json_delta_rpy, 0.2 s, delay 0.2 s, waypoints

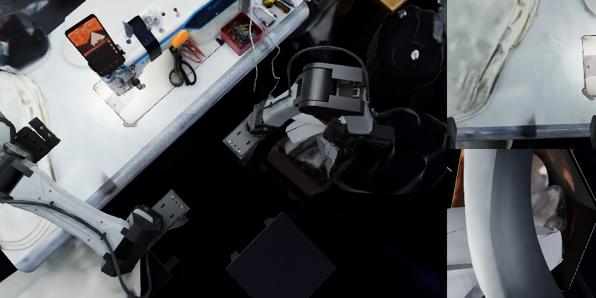R -193 -381 -52, 7 -10 -99, -96 -26 -5, 8. L 284 253 308, 47 -1 -88, -2 -100 0, 98. Camera -117 42 1075, 13 -12 -98, -70 -72 0

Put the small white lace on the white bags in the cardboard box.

{"right": {"position": {"x": -51.4, "y": -14.7, "z": -45.0}, "rotation": {"roll": 0.7, "pitch": 2.7, "yaw": 0.3}, "grip": 0.00}, "left": {"position": {"x": -0.1, "y": 0.0, "z": 0.1}}}
